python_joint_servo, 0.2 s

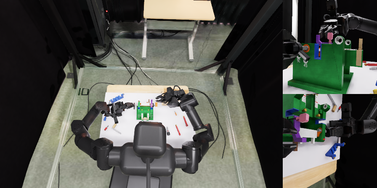R joints -28 -34 28 -93 -15 21 73, 480 -88 151, 1 87 -49, 100 1 3, 17. L joints -35 50 -60 -71 -56 -52 36, 447 127 96, 27 -96 -1, -2 0 -100, 20. Camera -88 36 1337, 46 1 -89, 3 -100 1
right.servo_j([-0.485, -0.602, 0.495, -1.618, -0.265, 0.373, 1.273])
right.gripper.move(0.017)
left.servo_j([-0.618, 0.877, -1.048, -1.232, -0.981, -0.904, 0.629])
left.gripper.move(0.020)

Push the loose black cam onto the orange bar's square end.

right.gripper.move(0.016)
left.servo_j([-0.614, 0.875, -1.047, -1.240, -0.977, -0.895, 0.621])
left.gripper.move(0.000)
